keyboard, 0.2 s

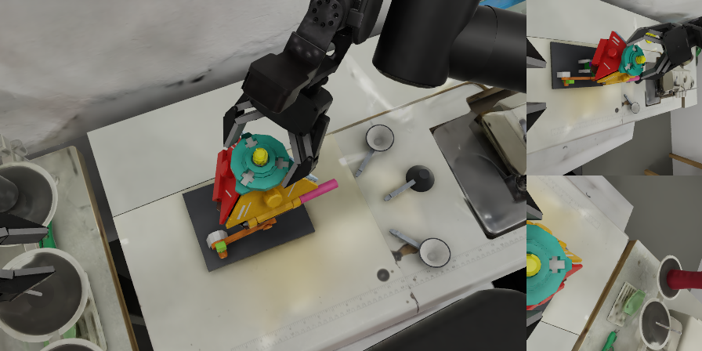R -6 561 223, -41 76 -51, -81 -4 58, 83. L -228 464 87, 67 71 22, 31 0 -95, 34. Camera 799, 0 94 35, 100 0 0

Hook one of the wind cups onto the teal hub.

R> f1 w1 z5
